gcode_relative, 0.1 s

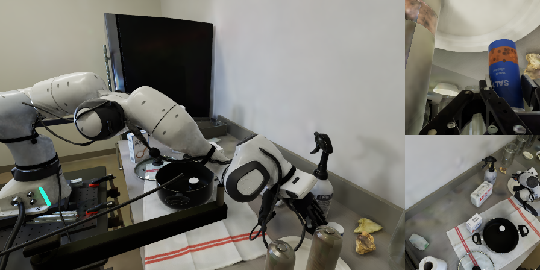R 742 -559 113, 48 -52 -70, 73 68 0, 38. Camera 258 -797 564, 38 85 -36, 91 -41 0

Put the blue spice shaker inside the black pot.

G91 G1 X-0.4 Y0.2 Z-0.9 A0.1 B0.1 C0.0 S0.4
